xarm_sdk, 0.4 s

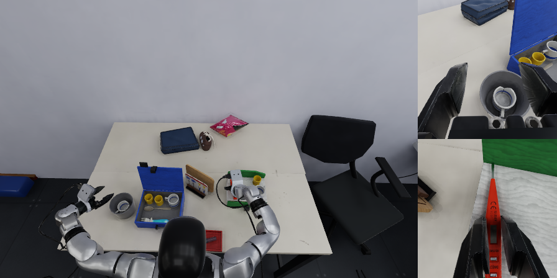R 377 -184 75, 57 9 -82, 16 -99 0, 17. L 305 373 181, 78 -50 -37, -54 -84 0, 57. Camera -116 -47 1008, 66 -2 -75, -1 -100 1
right.set_servo_cartesian([377.2, -183.6, 74.7, 179.9, -34.9, 9.5])
right.set_gripper_position(174)
left.set_servo_cartesian([305.0, 373.3, 180.7, 179.9, -68.2, -32.2])
left.set_gripper_position(583)

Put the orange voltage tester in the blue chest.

right.set_servo_cartesian([375.1, -181.3, 94.1, 180.7, -34.6, 9.8])
right.set_gripper_position(18)
left.set_servo_cartesian([305.1, 373.2, 180.6, 179.8, -68.3, -32.2])
left.set_gripper_position(574)
